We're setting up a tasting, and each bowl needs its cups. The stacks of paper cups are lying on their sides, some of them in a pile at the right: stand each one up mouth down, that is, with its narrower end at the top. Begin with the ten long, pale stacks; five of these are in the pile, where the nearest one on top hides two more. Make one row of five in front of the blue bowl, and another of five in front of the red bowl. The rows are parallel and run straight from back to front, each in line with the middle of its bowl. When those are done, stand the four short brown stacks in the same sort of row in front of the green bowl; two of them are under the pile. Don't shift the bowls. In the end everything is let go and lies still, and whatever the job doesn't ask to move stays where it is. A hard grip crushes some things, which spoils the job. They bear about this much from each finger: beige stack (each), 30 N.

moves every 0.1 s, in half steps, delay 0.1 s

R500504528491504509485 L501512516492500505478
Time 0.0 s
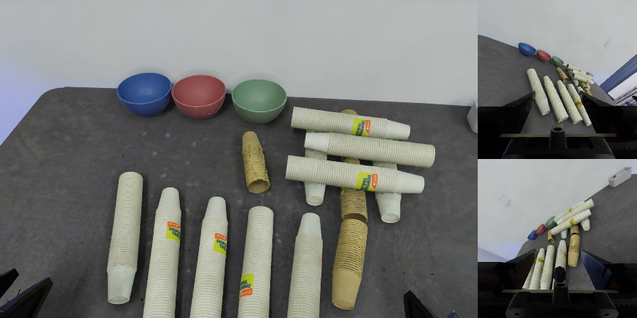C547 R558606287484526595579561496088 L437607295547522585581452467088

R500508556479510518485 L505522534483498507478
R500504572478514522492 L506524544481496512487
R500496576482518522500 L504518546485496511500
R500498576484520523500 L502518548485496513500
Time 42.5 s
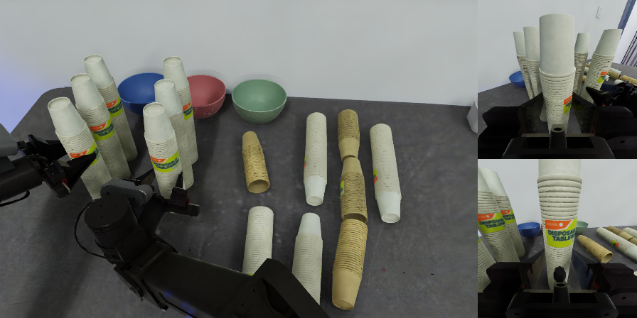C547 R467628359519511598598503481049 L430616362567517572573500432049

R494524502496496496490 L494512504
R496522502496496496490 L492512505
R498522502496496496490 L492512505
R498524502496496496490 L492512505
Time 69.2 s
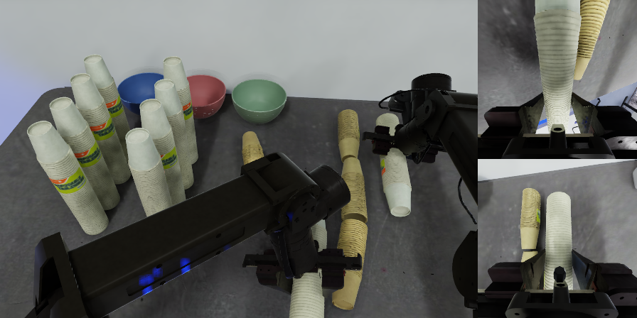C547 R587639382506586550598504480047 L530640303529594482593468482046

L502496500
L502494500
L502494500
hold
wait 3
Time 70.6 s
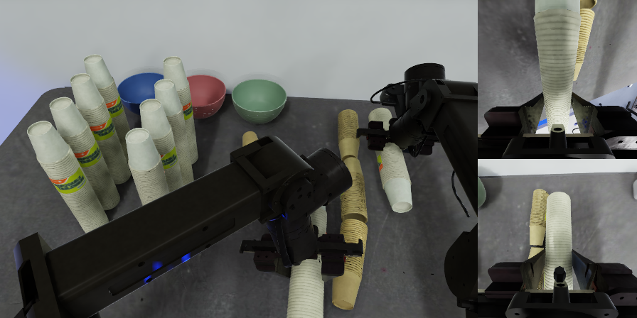C547 R580634380507588547600497491047 L528629309531595496593469479046

R468474474490478481490 L475460544526496502490
R468474470488476479490 L474458546526496502490
R470478474488480481490 L479460542524496502490
R464480473489478483490 L475456544524494502490
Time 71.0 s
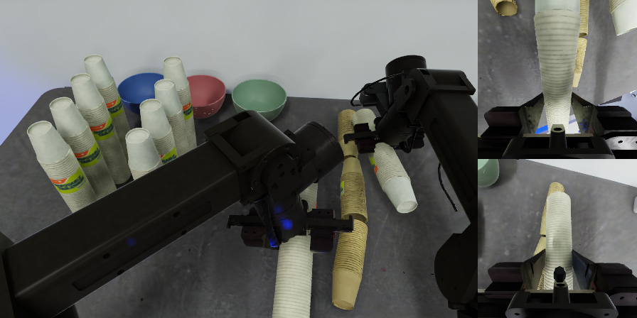C547 R573629376510590543599486507047 L524621316531595511593472477046

R465478469488476481490 L469454543524494502490
R472482470491480483490 L471458538522494502490
R468482470490478481490 L471456540522494500490
R465482469488476479490 L467456543520494500490
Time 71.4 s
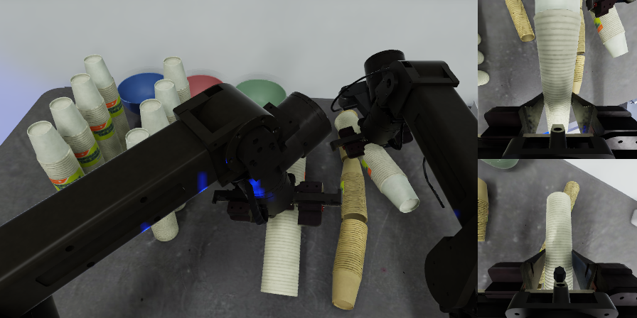C547 R566626371513591539595477522047 L518612322530593523594475478046

R470484470488478481490 L471460538518494501490
R467484467489478483490 L465456537518494499490
R467480465488476481490 L459454537516494499490
R472482470491480483490 L467458535514494499490
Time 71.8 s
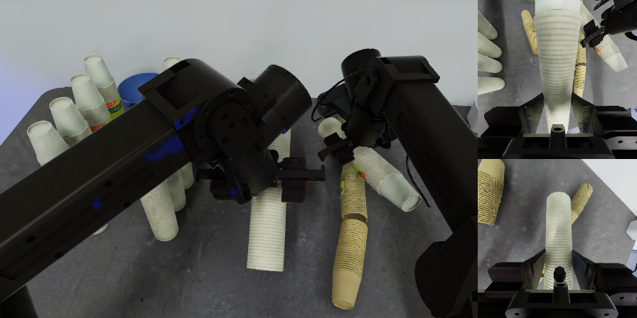C547 R559623366517592536587469538047 L512603328531590532595475479046

R465486467488478481490 L465458533512494497490
R465488463488476479490 L454458532510494497490
R471490466488480481490 L462462527510496497490
R467488467488478481490 L458460525506496494490
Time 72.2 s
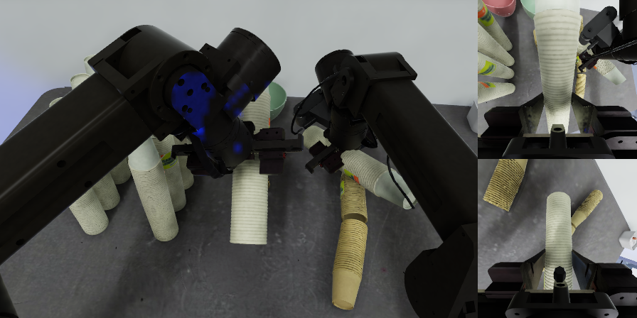C547 R550622361521592533576463553047 L504595334531587539595474482046

R467488463488476479490 L454460524503498492490
R471490466491480483490 L461464519503498492490
R467490467491478483490 L455462520503500492490
R467492465490478479490 L453462516499502488490
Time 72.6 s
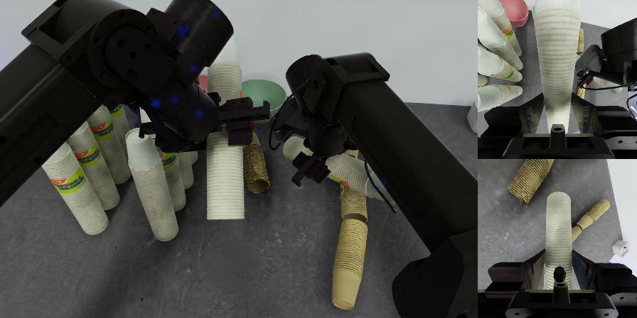C547 R543620355526591532564459565047 L496588338535585540594469484046

R471492466490480481490 L459466513499502488490
R467492465490478481490 L453462514499504488490
R467492463490476479490 L451462510499508484490
R473492468492480481490 L458470505499508486490
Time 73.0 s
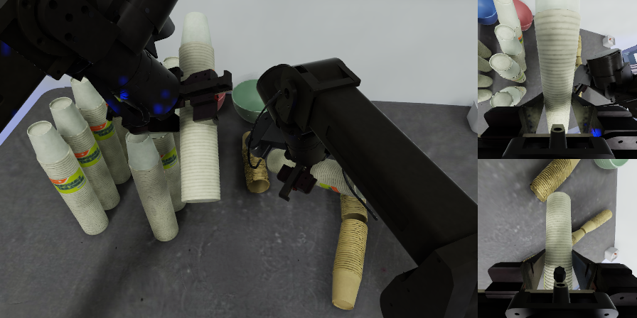C547 R535620350531590531548457576047 L486580340544582537590459483046

R467494467492478481490 L454470506501510484490
R469494464492478479490 L454466502500514480490
R471494466492480481490 L458464503503514482490
R467496465494478480490 L452466500509516481490
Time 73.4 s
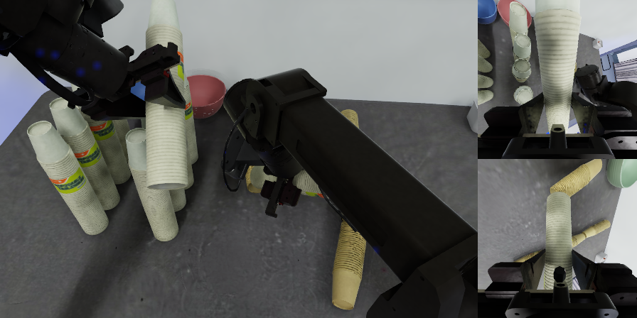C547 R526620344535588533532456584047 L475574341554577535584450481046

R467496465494476478490 L449466492512520479490
R470494470496478480490 L456464498515518481490
R467496469495478482490 L456468496523520482490
R471496468494478480490 L453480488527524482490
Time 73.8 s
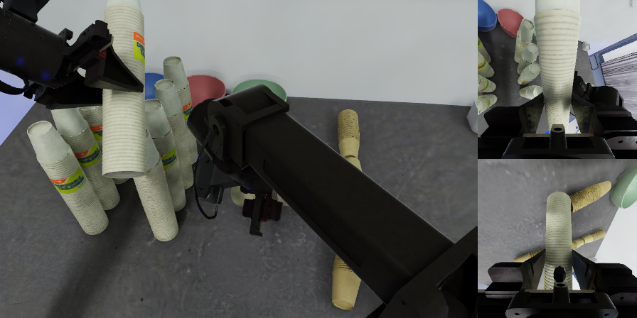C547 R518620338538585536515456589047 L465569339565568533576442471046

R467496465496474478490 L445486486535524483490
R463498465496474478490 L447492484543524485490
R461498469498474478490 L452508482545524488490
R464498471498474478490 L456518479547522490490
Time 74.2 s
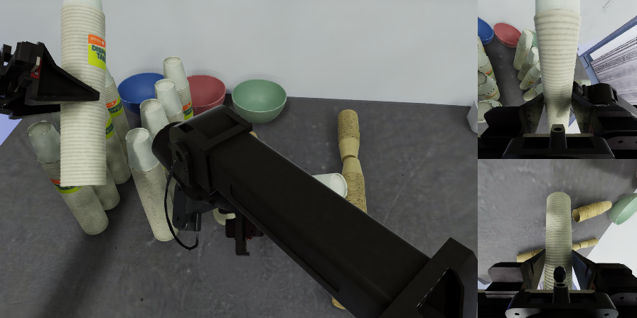C547 R510620332540582541495457590047 L452570334575555537566442452046

R463504469498472476490 L460532481548520492490
R459504469498470476490 L464540481550518494490
R472502478498476480490 L477526488540514497490
R474502482500476480490 L481528487536510499490
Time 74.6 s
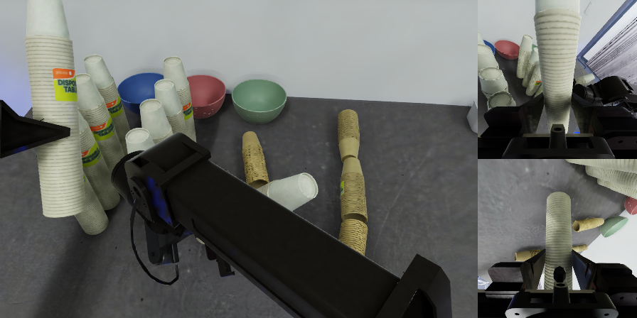C547 R500621326540578548474460588047 L444579330579543543560454435046

R473504484500474478490 L479542484538510499490
R471500484500478480490 L481540485532508499490
R467502485500476480490 L481540489532508501490
R467502487502474478490 L483546485536508501490
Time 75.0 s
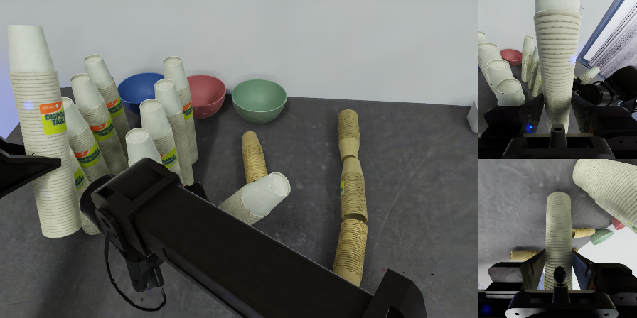C547 R493623323540574554457463582047 L440588327580536547559466426046

R473498490502476480490 L485542487530506502490
R469500492502474478490 L485542491530504502490
R467502495502472474490 L483550489532504503490
R474502496502478478490 L487540491524502502490
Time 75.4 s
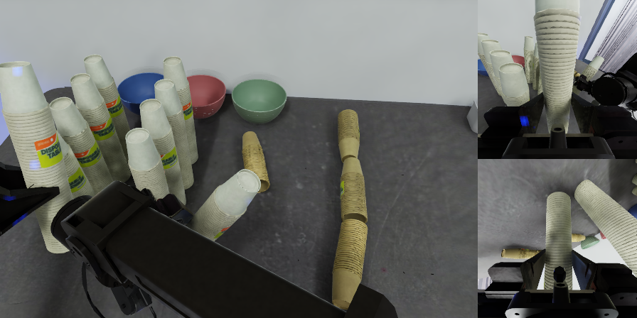C547 R486624322537570561440468573047 L436599324580530552559478422046

R468498499504474478490 L488540495524500502490
R464496503506470473490 L486548497528500504490
R474496504504478480490 L488536499520500502490
R470500502504478478490 L488534503520498502490
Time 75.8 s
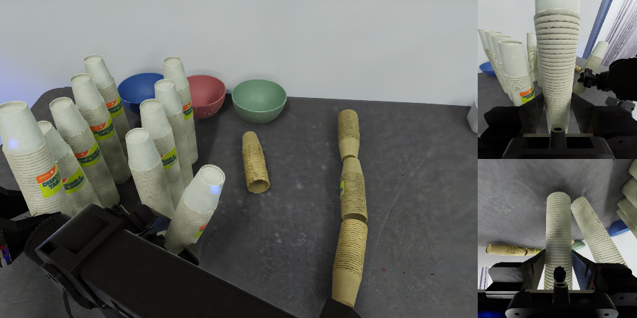C547 R478624321533565568425474561046 L432609323578526557561488422046

R464498507506474471490 L484546503524498502490
R456502507507470467490 L478560506520492500490
R458504507505470467490 L479550512520490500490
R477500508504482478490 L489524511518494501490
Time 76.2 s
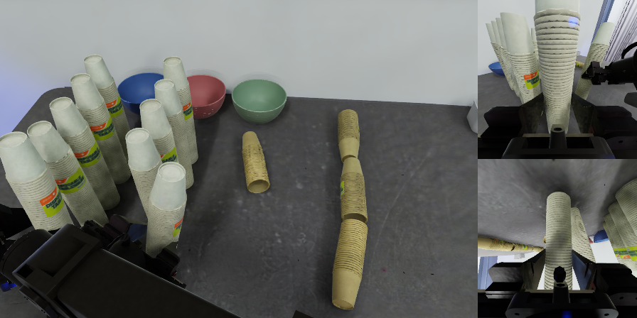C547 R469626322529559575413485546046 L429621324575520563565496424046

R485500511506486479490 L489520513514494499490
R487502511506486479490 L489522513512492497490
R483504509506486479490 L489526511508490497490
R490504505505492484490 L493510509508494499490
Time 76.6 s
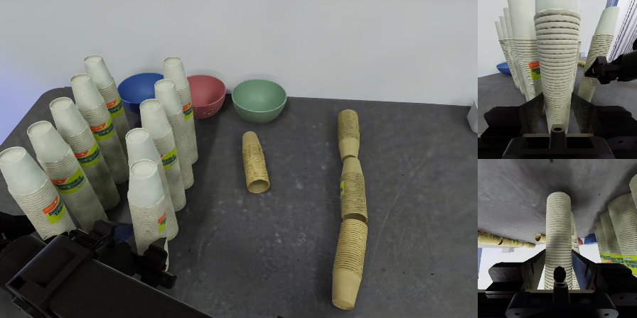C547 R465627323527555579408492537046 L427626326572515568569498427046

R498506504503496486490 L496508506506496500490
R502504506503498490490 L500514504504498498490
R502506506503498490490 L500516502504496498490
R502506506505498490490 L500512502
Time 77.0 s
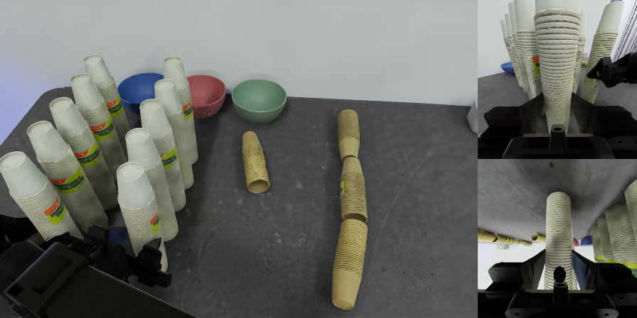C547 R464628324526553580406495534046 L426629327570514570571499429046

R504508506503498490490 L500510504
R504508506503498490490 L500512504504498498490
R502510504503498492490 L500512502
R504508504501500492490 L500510500
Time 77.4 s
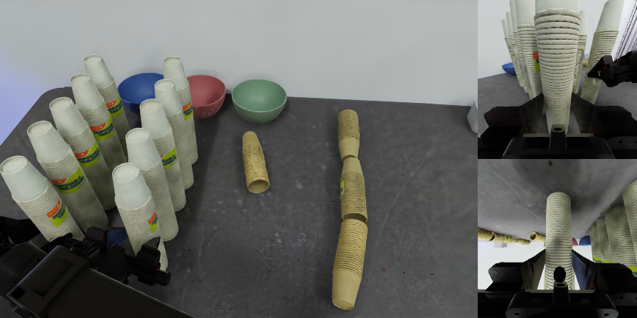C547 R463629325526551582405497532046 L426630328571510570570501429046

R506508502500500494490 L500510498
R508508499 L500510498
R506508500 L500510498
R506508500 L500510498
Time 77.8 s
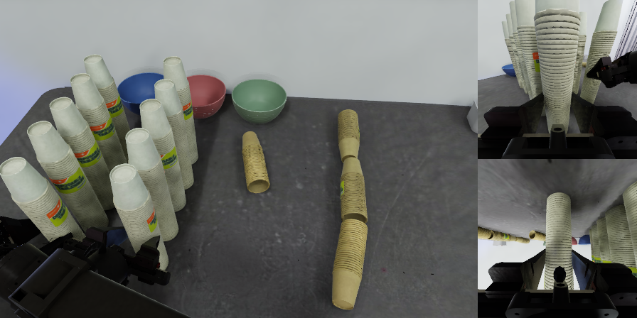C547 R463629325527550583405497532046 L426630328571510570570501429046

R508508499498500494490 L500510498496496500490
R506506500 L500508498496496500490
R506506500 L498508500
R506506500 L498508500
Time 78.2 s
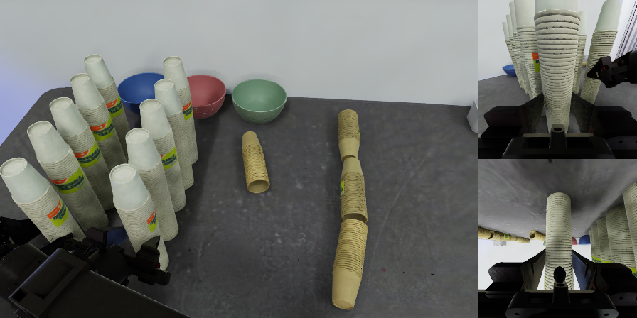C547 R463629325527550582405498532046 L426630328570510571571502430046

R504506500 L498506500
R502506500 L498506500
R502504500 L498506500
R502504500 L498506500
R500504500 L498506500
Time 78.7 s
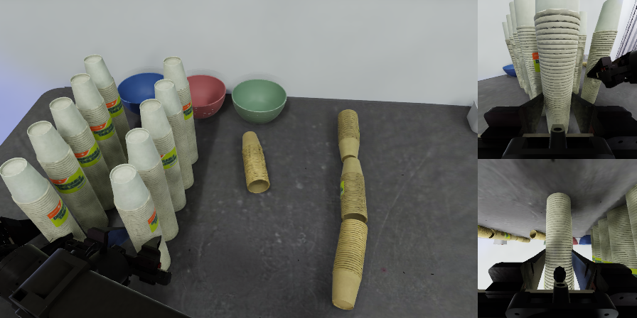C547 R464629325528549582405499533046 L426630328570510571571502430046

R500504498 L498506500
R500504498 L498506500
L498506500
R500502500498500500532 L498506500496498498531
R500502500498500500532 L498506500496498498531
R500496500502500502521 L500500498500500500521
R494484502506500506500 L502490498506504502505
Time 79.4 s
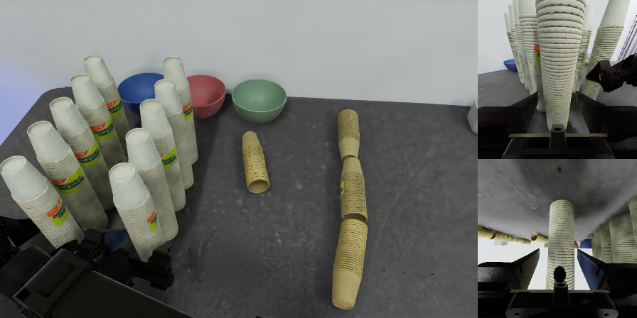C547 R465633325529552581405502532076 L426632328568513572573498432075

R494482502506500504500 L504490500506504502500
R496484502 L504492500
R498488500 L500494500
R488478479503502508500 L498496496
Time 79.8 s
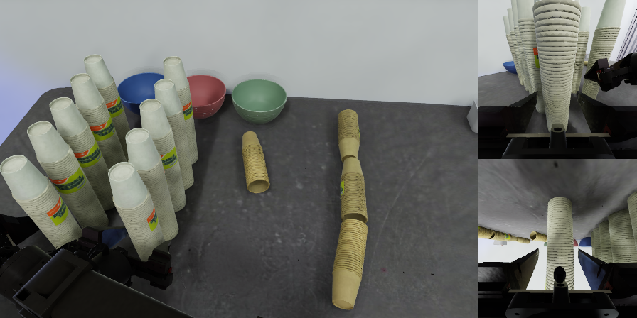C547 R464631325528550582405500532076 L426631328569512571572499430076

R481464459503502514500 L496498496
R476448452506504522500 L494500494
R478440456506506528500 L495502492
R492456475506506522500 L498502494
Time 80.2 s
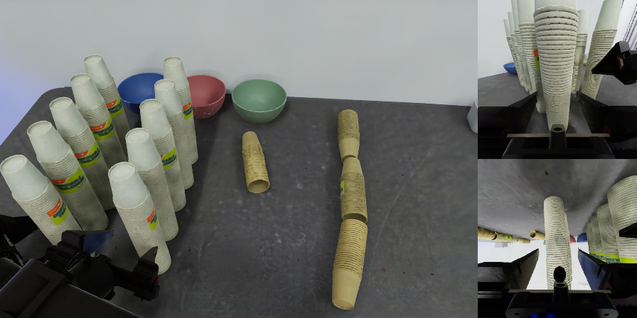C547 R459622317523550583406488533076 L425631327569511571572501430076

R496454480504508526500 L496502494
R494446478505508532500 L496504494
R492456479504506526500 L496504494
R492450479505508532500 L498502494
